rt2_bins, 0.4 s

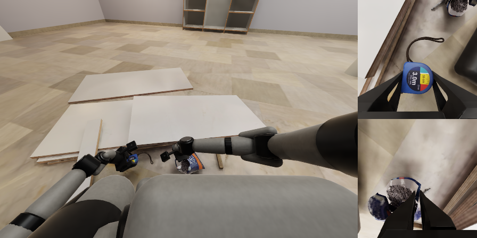R 375 46 71, -1 2 -100, 92 39 0, 9. L 338 305 120, 27 -42 -87, -85 -53 0, 60. Base. Camera 63 59 738, 69 -1 -72, 1 -100 2

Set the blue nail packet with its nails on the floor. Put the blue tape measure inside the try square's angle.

0 128 128 128 128 128 128 255 128 128 128 128 128 128 201 124 122 128
